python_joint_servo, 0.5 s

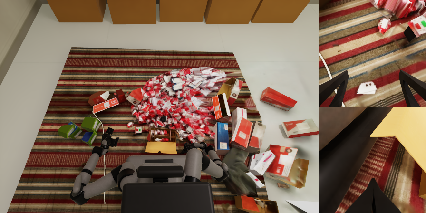R joints 8 50 -20 -77 5 -48 -83, 230 -177 62, -33 82 -48, 93 37 -1, 0. L joints 54 80 37 -125 57 21 -12, 350 358 135, 63 -25 -73, -37 -93 0, 80. Camera -92 9 1460, 47 -1 -88, -1 -100 1
right.servo_j([0.137, 0.870, -0.351, -1.348, 0.096, -0.831, -1.449])
right.gripper.move(0.000)
left.servo_j([0.940, 1.395, 0.640, -2.176, 0.998, 0.366, -0.210])
left.gripper.move(0.080)

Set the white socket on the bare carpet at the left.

left.servo_j([0.984, 1.252, 0.597, -2.028, 0.796, 0.246, -0.371])
